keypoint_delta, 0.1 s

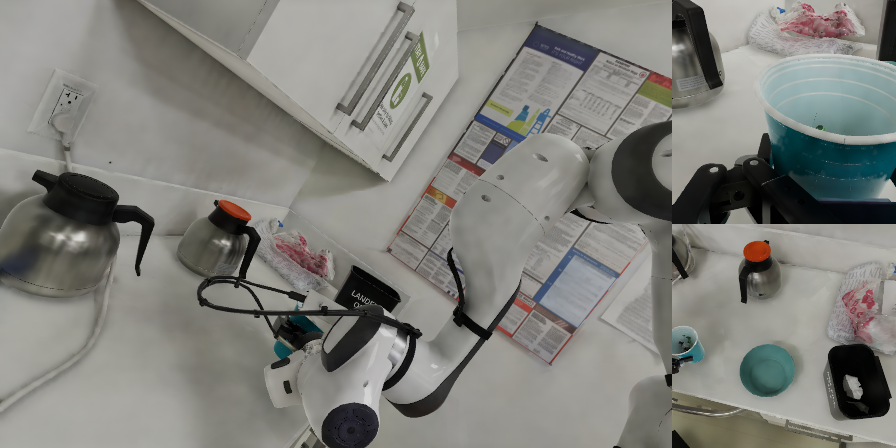R 122 325 715, -17 21 96, 98 2 17, 76. Camera 425, 9 14 99, 85 -53 0

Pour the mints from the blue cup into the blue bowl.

R504490501503505499493502500
